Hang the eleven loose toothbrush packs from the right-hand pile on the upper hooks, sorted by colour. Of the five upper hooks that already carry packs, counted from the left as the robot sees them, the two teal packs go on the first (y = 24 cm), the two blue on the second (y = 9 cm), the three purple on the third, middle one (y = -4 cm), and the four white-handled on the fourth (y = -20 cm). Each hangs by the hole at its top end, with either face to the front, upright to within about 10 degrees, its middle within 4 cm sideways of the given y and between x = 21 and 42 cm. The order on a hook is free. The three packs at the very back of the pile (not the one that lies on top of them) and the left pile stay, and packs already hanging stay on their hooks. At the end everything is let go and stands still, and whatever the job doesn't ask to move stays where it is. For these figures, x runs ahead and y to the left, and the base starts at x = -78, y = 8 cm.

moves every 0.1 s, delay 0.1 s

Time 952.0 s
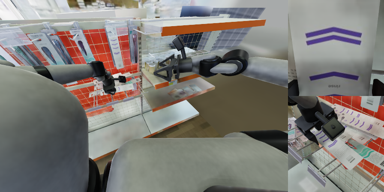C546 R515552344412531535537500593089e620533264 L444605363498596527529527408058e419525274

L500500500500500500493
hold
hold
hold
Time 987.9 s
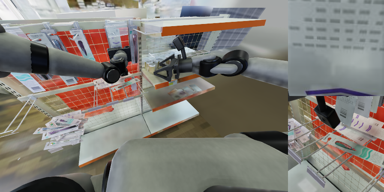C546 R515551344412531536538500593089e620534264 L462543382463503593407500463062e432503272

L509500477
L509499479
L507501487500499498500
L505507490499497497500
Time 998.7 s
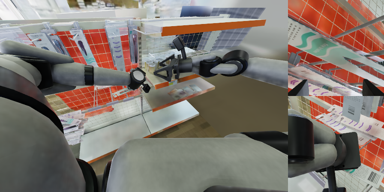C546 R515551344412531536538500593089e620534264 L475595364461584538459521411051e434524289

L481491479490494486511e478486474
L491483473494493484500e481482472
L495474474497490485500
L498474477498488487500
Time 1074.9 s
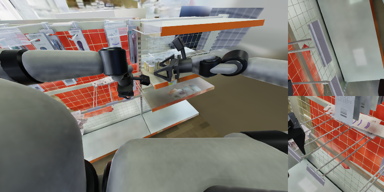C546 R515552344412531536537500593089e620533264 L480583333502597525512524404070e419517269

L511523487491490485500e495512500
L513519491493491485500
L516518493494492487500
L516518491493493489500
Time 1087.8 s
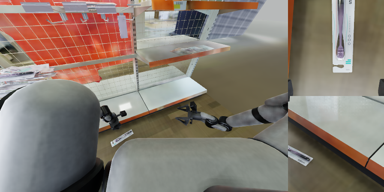C546 R558634334413531537540502592089e613547281 L445673329511599507556500417070e420560273

R504526498501498500500 L499526494
R504529498 L501529491
R503522498e506526491 L499520494
R505528497 L497525493
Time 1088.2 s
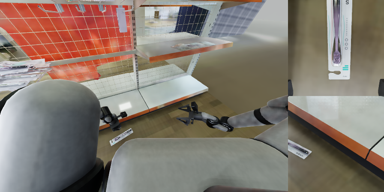C546 R560634336413531537539501592089e614547282 L445673329511599507556500417070e419559274

R506532496499500498500 L498532491
R504526498501499500500 L498524495
R503525498e505531492 L500524494
R504521499e505527492 L499519495
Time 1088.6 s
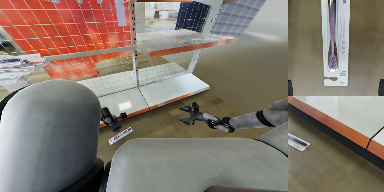C546 R565634335413532538540501591089e617547279 L449673327511599506555499416070e421558274

R503522498 L496519496
R503522498 L497516497
R504521498 L497515497
R503517498 L497513497
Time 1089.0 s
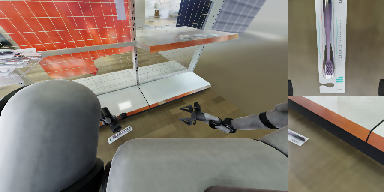C546 R560632334413531537539501592089e613546277 L443669324511599507556499417070e415555272

R502514498 L496511498
R501511498 L496508498
R502509498 L497507499
R502509498 L497507499
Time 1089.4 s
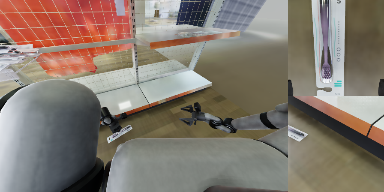C546 R567631334412531537539500592089e619545276 L450667323511599507556499417070e421552271

R502509498 L497506498
R501508498 L497506498
R501505498 L496504498
R500502498e503505495 L496502499
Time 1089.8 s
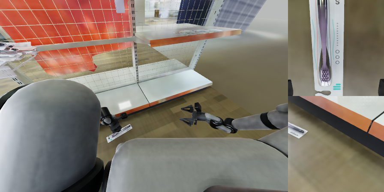C546 R565634330413531537539500592089e616547271 L447668319511599507555499417070e417554267

R500501498e503504495 L496501499
R500501498 L497500500
R498500498 L497500500
R498500498 L497500500
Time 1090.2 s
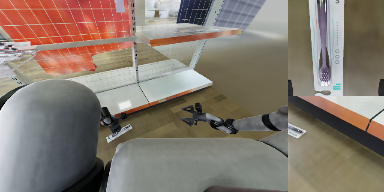C546 R565633330413531538540501592089e617548270 L447668319511599506556499417070e417554267

R499501498 L498500500
L498501500
hold
hold
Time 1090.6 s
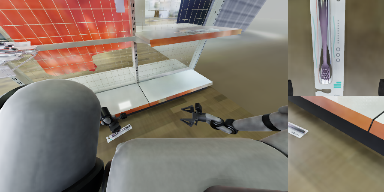C546 R565633329412531537539501592089e617548270 L447668319510599506556500417070e417554267

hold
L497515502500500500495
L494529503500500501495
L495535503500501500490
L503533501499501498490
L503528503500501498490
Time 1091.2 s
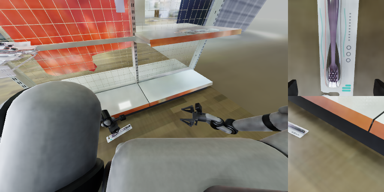C546 R565633329412531537539501592089e617548270 L442677320507600506556501417059e419560268

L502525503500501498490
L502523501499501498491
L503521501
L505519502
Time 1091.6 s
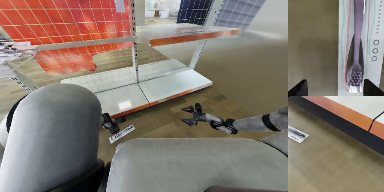C546 R565633329412531537539501592089e617548270 L441686321508600506556501417045e423567269

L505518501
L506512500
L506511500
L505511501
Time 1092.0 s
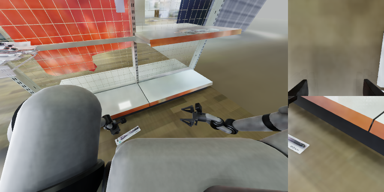C546 R565633329412531537539501592089e617548270 L441691321508600506556500417045e425571270

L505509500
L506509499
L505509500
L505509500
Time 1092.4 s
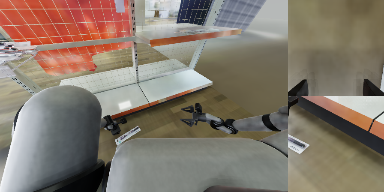C546 R565633329412531537539501592089e617548270 L441694322508599506556501417045e427573271

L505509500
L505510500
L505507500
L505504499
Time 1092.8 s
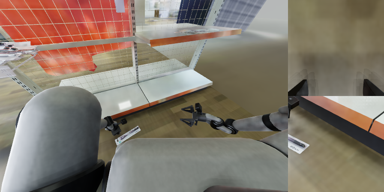C546 R565633329412531537539501592089e617548270 L441696322508600506556501417045e428575271

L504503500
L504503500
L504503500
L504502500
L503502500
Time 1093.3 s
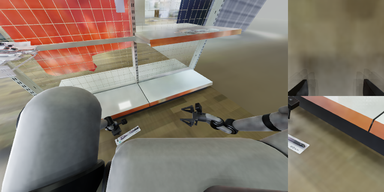C546 R565633329412531537539501592089e617548270 L442697322509599506556500417045e429575271

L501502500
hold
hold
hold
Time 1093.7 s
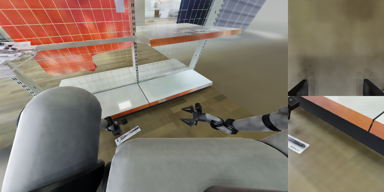C546 R565633329412531537539501592089e617548270 L442697322509599506556500417045e429576271

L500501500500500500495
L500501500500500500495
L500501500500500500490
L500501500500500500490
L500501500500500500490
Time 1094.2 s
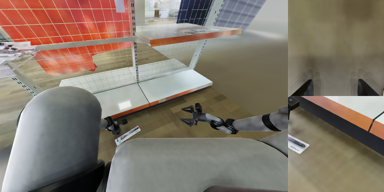C546 R565633329412531537539501592089e617548270 L442697322509599506556500417033e429576271

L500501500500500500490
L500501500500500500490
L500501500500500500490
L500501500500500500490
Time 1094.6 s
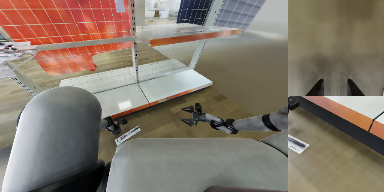C546 R565633329412531537539501592089e617548270 L442697322509599506556500417017e429576271

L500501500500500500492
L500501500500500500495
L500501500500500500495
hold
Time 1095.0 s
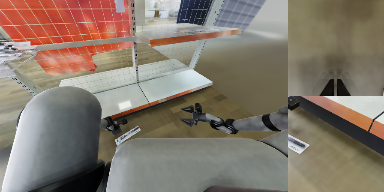C546 R565633329412531537539501592089e617548270 L442697322509599506556500417001e429575271

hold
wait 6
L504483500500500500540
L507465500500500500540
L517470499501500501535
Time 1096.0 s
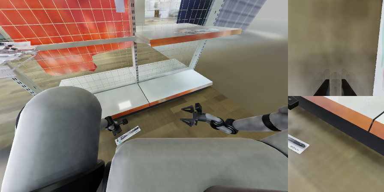C546 R565633329412531537539501592089e617548270 L446693321511599505555498416020e427574271

L517484499503500503514
L518496493
L520499490
L516498494
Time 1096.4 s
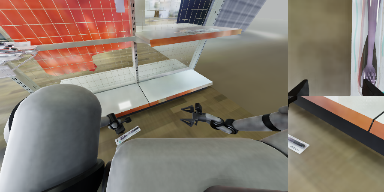C546 R565633329412531537539501592089e617548270 L452686321510599507555501416044e425569270

L517498494
L515499496
L510502497
L508504496
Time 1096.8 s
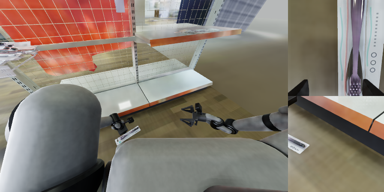C546 R565633329412531537539501592089e617548270 L458685320509599508555501416044e425570270

L509505495
L509505495
L508505495
L508505496
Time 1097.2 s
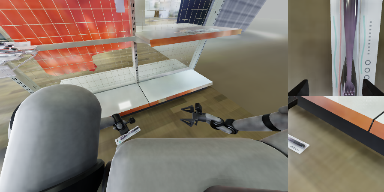C546 R565633329412531537539501592089e617548270 L461686319509599508555501416044e426571271

L505505496
L503503496
L500502497
L499502497
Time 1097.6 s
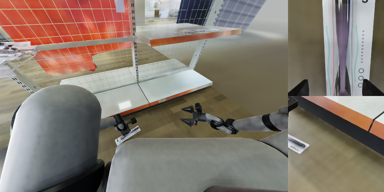C546 R565633329412531537539501592089e617548270 L463686319510599508555501416044e427572271

L498503497
L499503497
L500502498
L500502498
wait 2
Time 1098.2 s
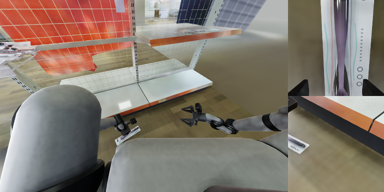C546 R565633329412531537539501592089e617548270 L463686318509599507555501416044e427573271

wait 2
L501507499
L502513498
L504515498
L504514500
L504511505
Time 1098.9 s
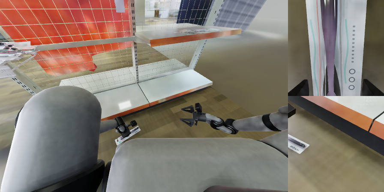C546 R565633329412531537539501592089e617548270 L463691315508600505555500417044e429575271

L502509506
L502506505
L502506505
L502507506
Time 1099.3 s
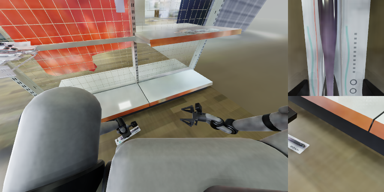C546 R565633329412531537539501592089e617548270 L464695316508599506555501417044e431578271

L502505505
L503505504
L502506504
L501504504
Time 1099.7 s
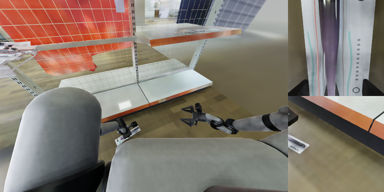C546 R565633329412531537539501592089e617548270 L464697316508599507555501417044e432579271

L502502503
L502500504
L501500504
L501500504
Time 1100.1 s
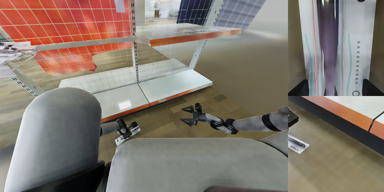C546 R565633329412531537539501592089e617548270 L464697316508599506555501417044e433580271

L501500504
L500501503
hold
hold
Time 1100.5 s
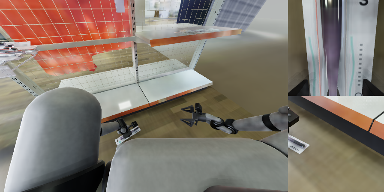C546 R565633329412531537539501592089e617548270 L464697317509599507555501417044e433580271

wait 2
L500501501501500500495
L500501500501500500495
L500501500500500500490
L499501500500500500490
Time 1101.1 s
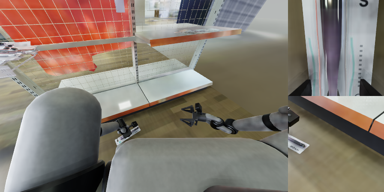C546 R565633329412531537539501592089e617548270 L464697317509599507555501416037e433580271

L499500501501500501490
L499500501501500501490
L499501500500500500490
L500501500500500500490
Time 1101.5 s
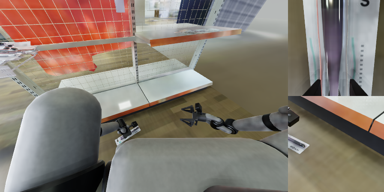C546 R565633329412531537539501592089e617548270 L464697317509599507555501417021e433580271

L500501500500500500490
L500501499500500500491
L500501500500500500495
L501501500500500500495
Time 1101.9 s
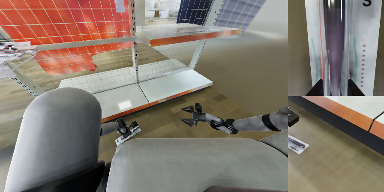C546 R565633329412531537539501592089e617548270 L464697317509599507555501417019e433580271

L500501500500500500495
L500501500500500500505
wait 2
R501501501e500501499
R503503501499502499500e502501496
R506505502498504498500e504502492
R509506502497506498500e506502487
